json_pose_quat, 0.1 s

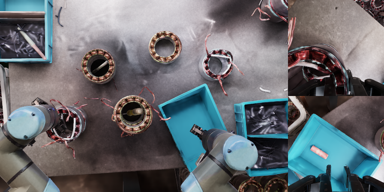R 419 -525 207, 0 0 -100, 53 85 0, 26. L 488 -33 155, 0 0 -100, 74 67 0, 23. Camera 560 -254 1158, -1 -8 -100, 0 -100 8
{"right": {"position": [0.419, -0.525, 0.207], "rotation": [0.002, -0.275, -0.962, -0.001], "gripper": 0.026}, "left": {"position": [0.488, -0.033, 0.155], "rotation": [0.002, 0.404, 0.915, 0.002], "gripper": 0.023}}

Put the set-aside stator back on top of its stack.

{"right": {"position": [0.419, -0.525, 0.208], "rotation": [0.002, -0.275, -0.961, 0.000]}, "left": {"position": [0.487, -0.033, 0.146], "rotation": [0.002, 0.404, 0.915, 0.001], "gripper": 0.000}}
